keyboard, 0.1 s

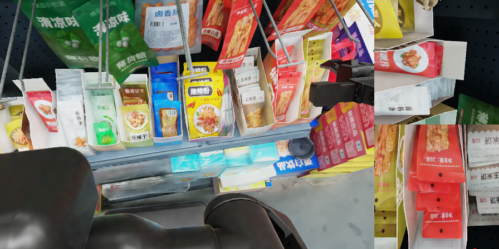R 367 534 338, -8 75 66, -11 -66 74, 40. L -453 590 154, 27 46 84, 96 -21 -20, 90. Camera 753, 1 94 35, 100 -1 0

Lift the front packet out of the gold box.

R> w2 L> d2 r1
